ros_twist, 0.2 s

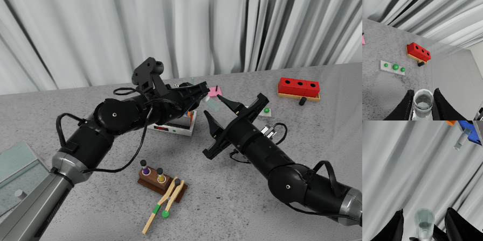R 368 -77 210, 91 38 -14, -39 73 -56, 37. L 389 -39 244, 58 -75 -32, -31 -57 76, 17. Camera 8 50 657, 60 -8 -80, -14 -99 0

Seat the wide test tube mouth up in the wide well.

right_twist: {linear: {x: -0.084, y: -0.034, z: 0.020}, angular: {x: 0.01, y: -0.02, z: 0.00}}
right_gripper: {position: 0.037}
left_twist: {linear: {x: 0.000, y: 0.000, z: 0.000}, angular: {x: 0.00, y: 0.00, z: 0.00}}
left_gripper: {position: 0.000}
